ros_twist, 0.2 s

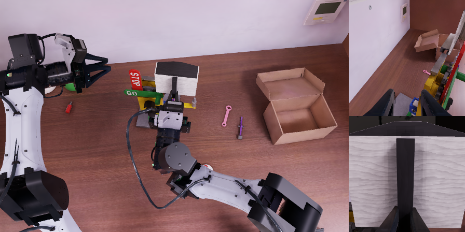R 369 -21 330, 96 -22 17, -21 -98 -3, 12. L 465 153 360, 32 -92 -24, -94 -33 0, 24. Camera -1 1 919, 47 -3 -88, -9 -100 -2

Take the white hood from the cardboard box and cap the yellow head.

right_twist: {linear: {x: -0.001, y: -0.008, z: -0.029}, angular: {x: -0.08, y: 0.06, z: 0.00}}
right_gripper: {position: 0.000}
left_twist: {linear: {x: 0.000, y: 0.000, z: 0.000}, angular: {x: 0.00, y: 0.00, z: 0.00}}
left_gripper: {position: 0.025}
